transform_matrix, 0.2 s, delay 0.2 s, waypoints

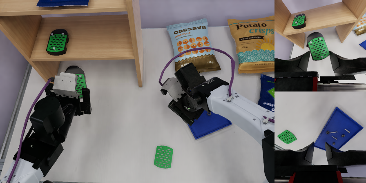R 296 -124 64, 20 22 -95, 79 -62 2, 41. L 320 248 209, 96 -4 -27, -8 -99 -14, 72. Camera -14 -12 852, 46 9 -88, 4 -100 -8
right matrix: 0.584 0.787 0.198 0.296 0.755 -0.617 0.221 -0.124 0.297 0.020 -0.955 0.064; gripper: 0.041
left matrix: 0.262 -0.084 0.961 0.320 -0.158 -0.986 -0.043 0.248 0.952 -0.141 -0.272 0.209; gripper: 0.072

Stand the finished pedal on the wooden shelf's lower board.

right matrix: 0.737 0.580 0.347 0.250 0.518 -0.815 0.260 -0.096 0.434 -0.012 -0.901 0.073; gripper: 0.051
left matrix: 0.103 -0.308 0.946 0.346 -0.186 -0.940 -0.286 0.245 0.977 -0.146 -0.154 0.268; gripper: 0.031
